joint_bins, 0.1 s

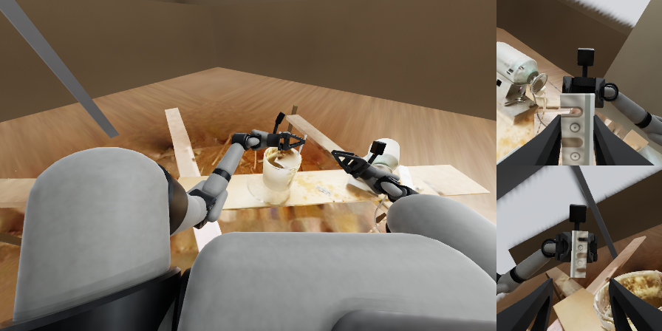R joints 20 31 37 -113 57 34 -81, 464 -278 327, 46 84 30, 85 -32 -42, 49. L joints -18 1 -20 -89 26 38 -74, 518 -154 348, -20 -97 11, -86 23 46, 27. Torso joints 680. Base. Camera 63 58 679, 69 0 -72, 0 -100 0

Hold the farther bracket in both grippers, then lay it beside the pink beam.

134 130 137 128 131 130 122 142 126 142 131 115 129 139 132 0 128 128 128 128
